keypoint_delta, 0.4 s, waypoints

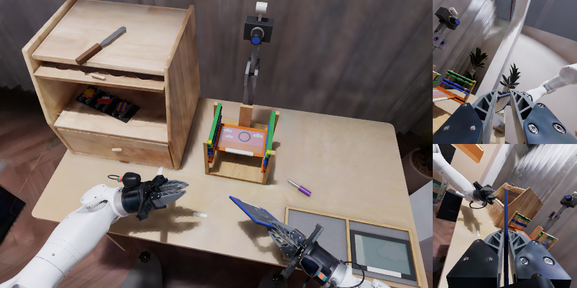R 142 694 217, -76 4 65, 54 -53 66, 6. L -86 649 292, 92 -39 1, -15 -38 -91, 19. Camera 861, 0 83 56, 100 0 0

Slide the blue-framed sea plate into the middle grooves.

R482492539479462464472481464 L500500500500499496501502504
